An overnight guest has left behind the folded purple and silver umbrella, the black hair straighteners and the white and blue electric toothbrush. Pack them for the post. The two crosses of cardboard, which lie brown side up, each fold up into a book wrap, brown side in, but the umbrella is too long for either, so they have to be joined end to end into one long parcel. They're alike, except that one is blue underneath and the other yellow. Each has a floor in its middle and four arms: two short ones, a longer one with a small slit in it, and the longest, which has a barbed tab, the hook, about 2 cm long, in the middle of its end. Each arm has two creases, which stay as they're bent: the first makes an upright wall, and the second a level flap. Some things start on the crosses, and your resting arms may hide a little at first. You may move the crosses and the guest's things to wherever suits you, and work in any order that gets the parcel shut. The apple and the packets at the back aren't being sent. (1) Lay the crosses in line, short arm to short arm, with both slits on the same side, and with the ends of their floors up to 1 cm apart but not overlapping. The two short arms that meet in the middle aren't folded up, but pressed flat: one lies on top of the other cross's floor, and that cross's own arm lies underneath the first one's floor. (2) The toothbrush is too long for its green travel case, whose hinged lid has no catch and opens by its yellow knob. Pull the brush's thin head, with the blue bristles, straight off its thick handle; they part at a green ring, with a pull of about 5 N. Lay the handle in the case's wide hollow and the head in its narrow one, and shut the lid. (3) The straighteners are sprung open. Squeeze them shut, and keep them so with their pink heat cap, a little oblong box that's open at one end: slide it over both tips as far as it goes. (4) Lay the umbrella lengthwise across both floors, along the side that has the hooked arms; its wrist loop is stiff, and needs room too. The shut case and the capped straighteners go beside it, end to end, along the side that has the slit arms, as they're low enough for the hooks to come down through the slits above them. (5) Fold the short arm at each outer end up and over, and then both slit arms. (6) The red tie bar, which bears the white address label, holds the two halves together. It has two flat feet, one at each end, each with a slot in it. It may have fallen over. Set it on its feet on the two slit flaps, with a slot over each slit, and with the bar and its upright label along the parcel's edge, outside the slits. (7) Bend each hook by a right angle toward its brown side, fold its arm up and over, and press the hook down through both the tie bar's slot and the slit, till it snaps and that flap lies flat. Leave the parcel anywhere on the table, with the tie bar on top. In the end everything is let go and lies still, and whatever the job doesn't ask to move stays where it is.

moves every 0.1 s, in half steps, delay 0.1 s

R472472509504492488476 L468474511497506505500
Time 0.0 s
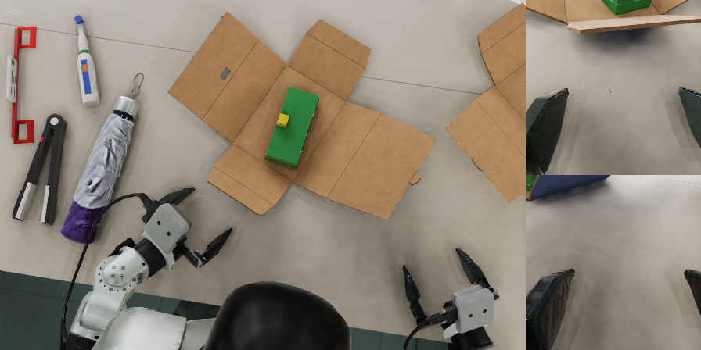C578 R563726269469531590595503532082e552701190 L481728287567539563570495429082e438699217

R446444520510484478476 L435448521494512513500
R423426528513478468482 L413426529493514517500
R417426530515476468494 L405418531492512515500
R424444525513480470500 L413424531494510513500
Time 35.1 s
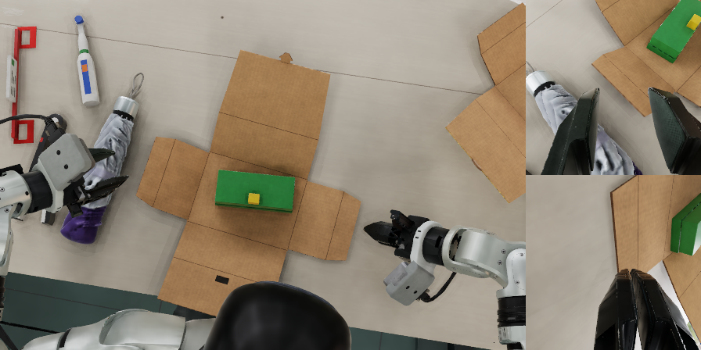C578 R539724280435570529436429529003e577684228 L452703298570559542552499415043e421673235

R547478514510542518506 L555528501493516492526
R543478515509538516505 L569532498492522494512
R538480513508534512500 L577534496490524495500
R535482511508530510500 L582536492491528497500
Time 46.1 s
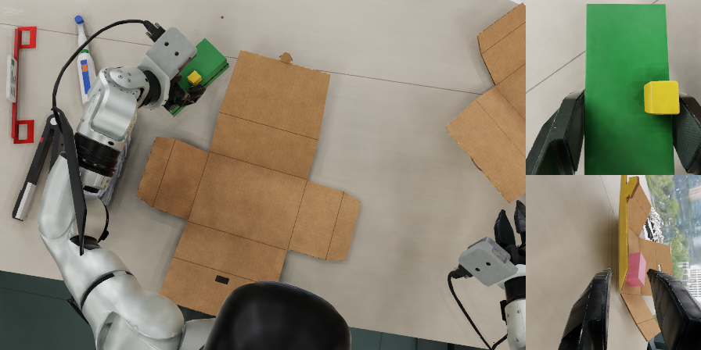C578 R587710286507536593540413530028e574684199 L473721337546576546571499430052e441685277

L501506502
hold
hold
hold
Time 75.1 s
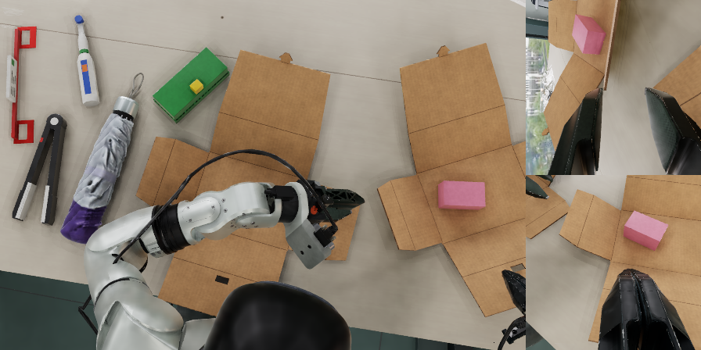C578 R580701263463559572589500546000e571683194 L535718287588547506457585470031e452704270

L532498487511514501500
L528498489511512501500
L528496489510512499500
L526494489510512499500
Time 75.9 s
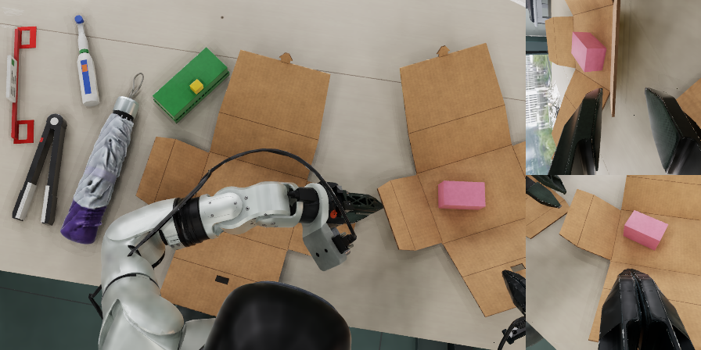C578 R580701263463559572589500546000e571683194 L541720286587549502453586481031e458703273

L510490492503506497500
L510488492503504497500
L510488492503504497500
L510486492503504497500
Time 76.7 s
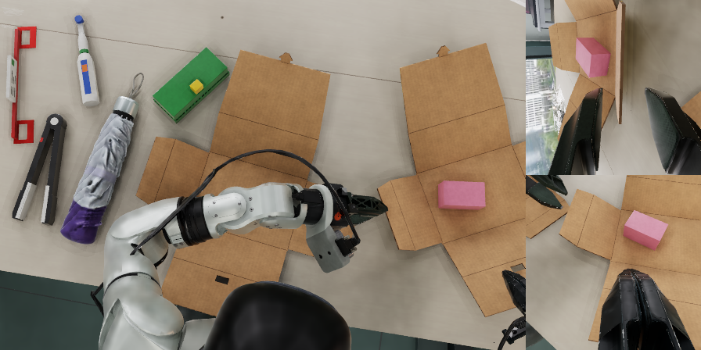C578 R580701263463559572589500546000e571683194 L543719285588548501453587484031e459703273

hold
hold
L517508501499502498500
L534518501
L528518501
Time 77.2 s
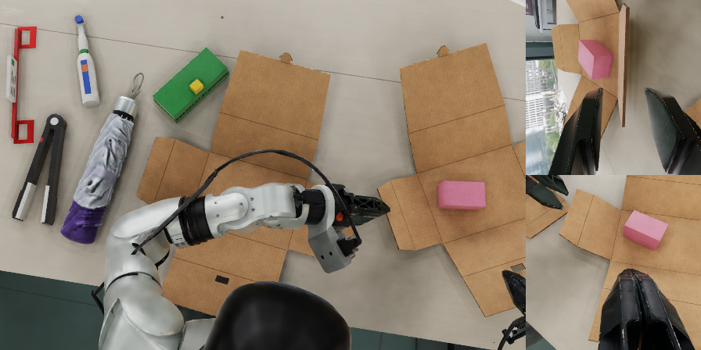C578 R580701263463559572589500546000e571683194 L544719285589546500454587484031e460703273

L524522503
L522520503
L528520503
L516516503
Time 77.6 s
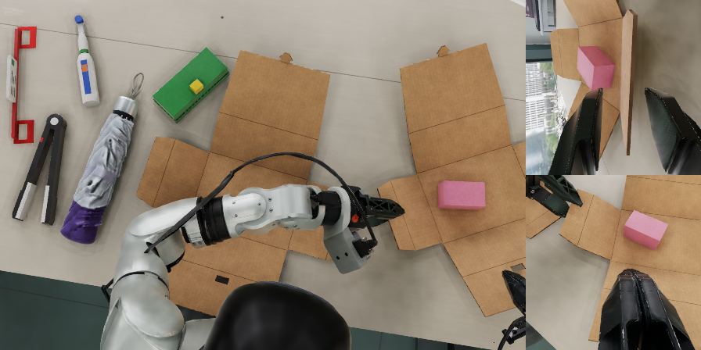C578 R580701263463559572589500546000e571683194 L550721284589546500454588484031e465704274

L513514502
L511510503
L515510501
L515510501
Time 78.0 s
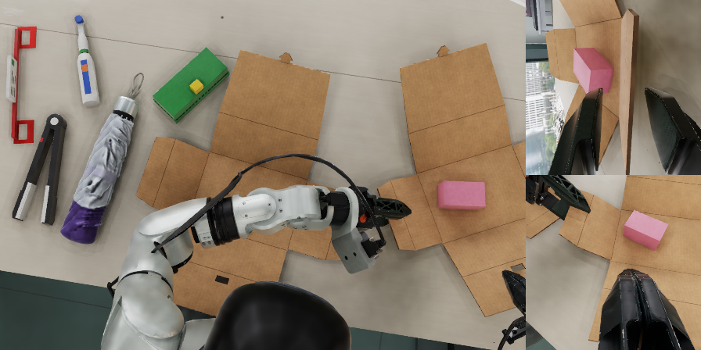C578 R580701263463559572589500546000e571683194 L552723285588547500454587484031e467704274

L515512499
L515512499
L509508501
L504504501500502500469
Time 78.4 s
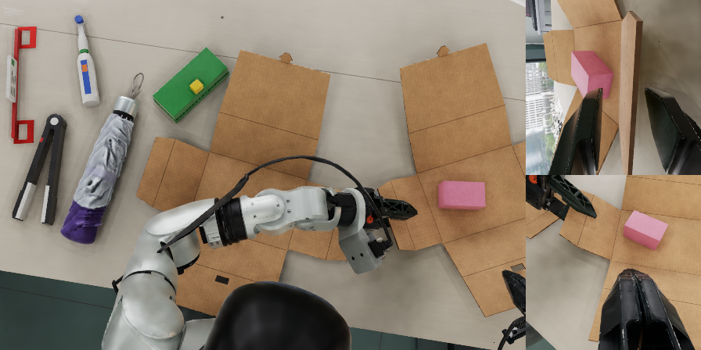C578 R580701263463559572589500546000e571683194 L555725285588547500454587484031e470704274

L501502502500502500469
L500500500500500500482
hold
hold
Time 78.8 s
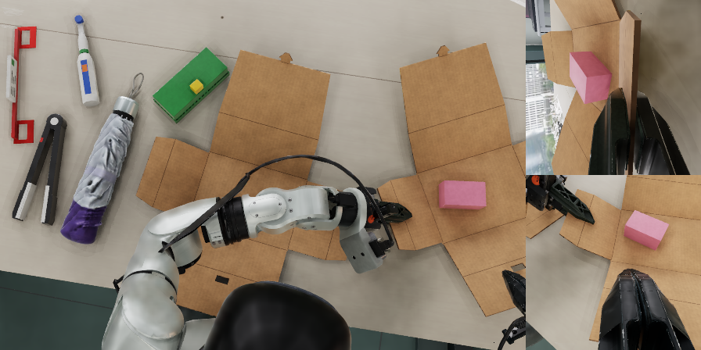C578 R580701263463559572589500546000e571683194 L555725285588547500454587485003e471704274

hold
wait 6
L494494502500504500498
L491486503500506500498
L468482513500522500498
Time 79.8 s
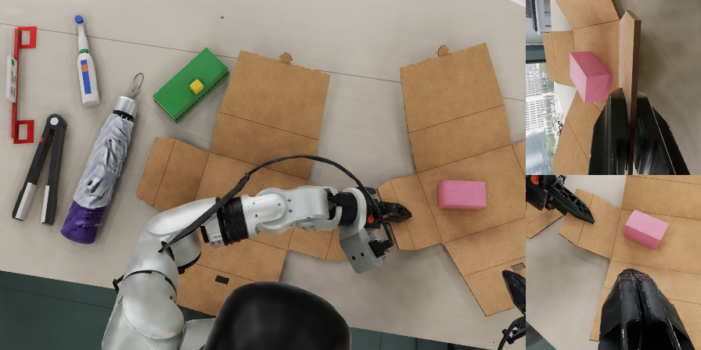C578 R580701263463559572589500546000e571683194 L554725285588547500453587485003e470703275

L448482521500534500498
L433488526499542498498
L431490521495544497498
L428490518494546496498
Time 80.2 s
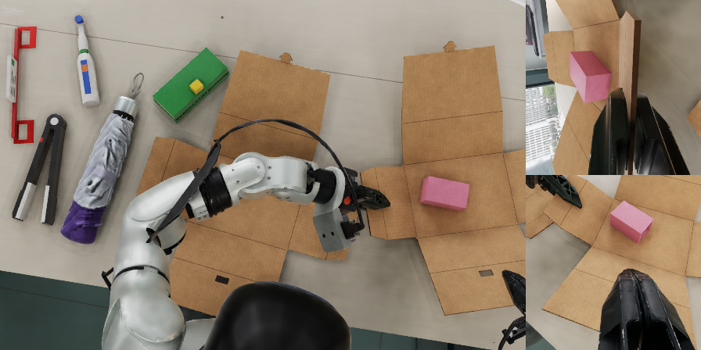C578 R580701263463559572589500546000e571683194 L545724289586549484450587497003e466697280

L422492519493546498498
L414498514494542500498
L407504512494536502498
L432504504494524502498
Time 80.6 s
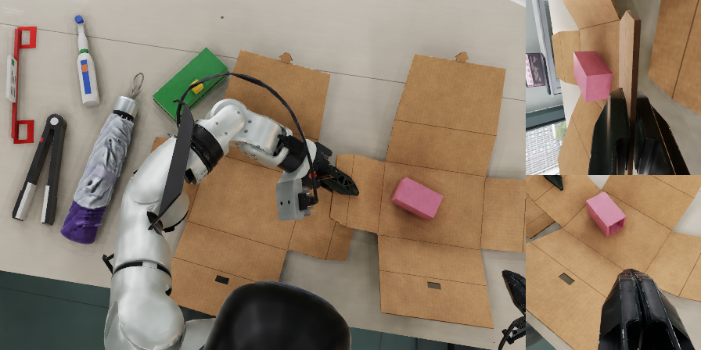C578 R580701263463559572589500546000e571683194 L533722292580547461453588510003e467688285

L430506500496514506498
L426502493497508503498
L441498494
L450496489e451484497
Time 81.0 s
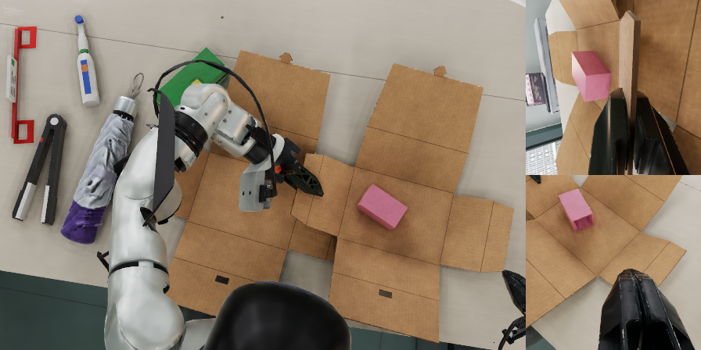C578 R580701263463559572589500546000e571683194 L520723292574548453452587513003e464685286

L458494489e452482495
L453494490
L473492488
L477492493
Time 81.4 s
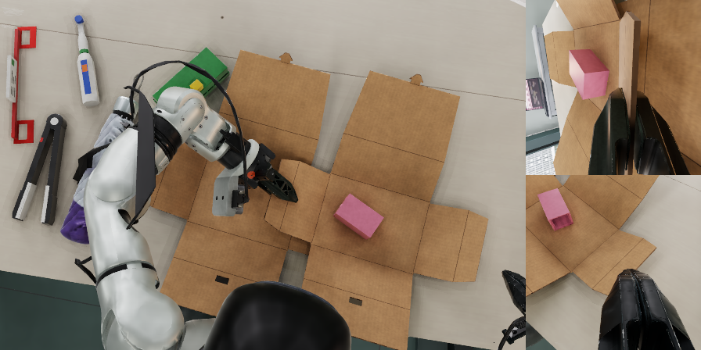C578 R580701263463559572589500546000e571683194 L512724289573548452452587514003e456683285

L480492496
L481492500
L484492503
L484492503
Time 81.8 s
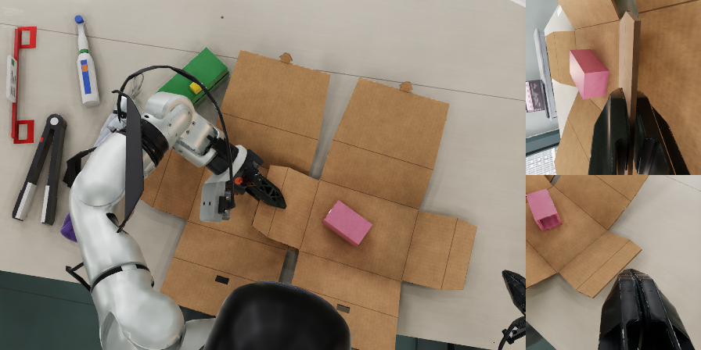C578 R580701263463559572589500546000e571683194 L508724287573548451452587513003e452682284

L487494504e487482500
L492500507e494484502
L496508506
L497508505
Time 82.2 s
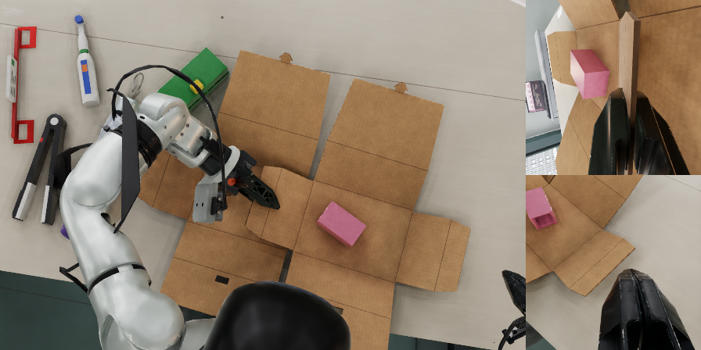C578 R580701263463559572589500546000e571683194 L506724287573547451453587514003e450681284

L499504509
L499502509
L499500509
L499500509
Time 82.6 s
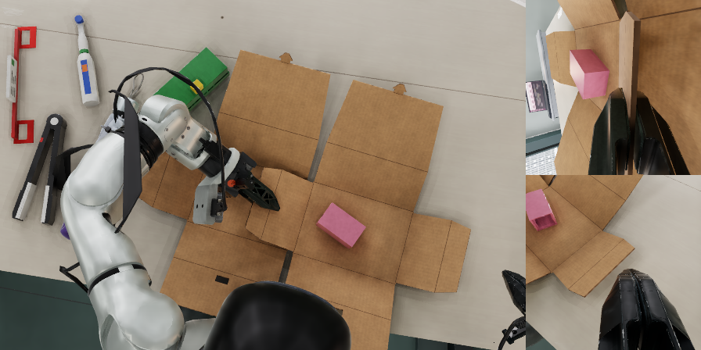C578 R580701263463559572589500546000e571683194 L506724287574547451454588514003e450681284

L499500509
L498500507
L500500506
L499498504
